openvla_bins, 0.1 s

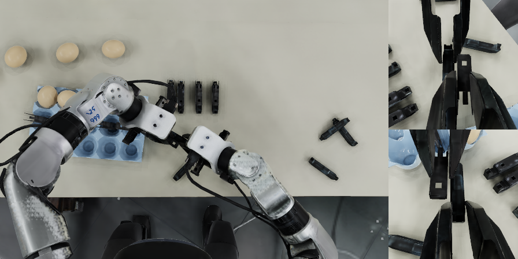R -19 26 830, -74 -31 60, 49 -85 18, 13. L -55 19 804, 57 48 66, -50 84 -19, 13. Camera 864, 6 -17 -98

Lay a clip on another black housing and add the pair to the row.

128 128 128 128 128 128 0 128 126 129 128 128 128 0
